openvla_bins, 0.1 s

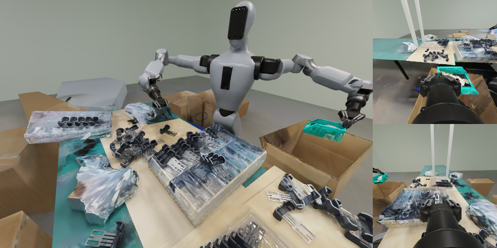R -94 -43 720, 50 74 -45, -83 27 -48, 28. L 808 31 699, -59 78 -23, -70 -35 62, 2. Camera 582, 0 -87 -50

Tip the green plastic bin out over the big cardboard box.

128 128 128 128 128 128 80 127 128 128 128 128 128 0
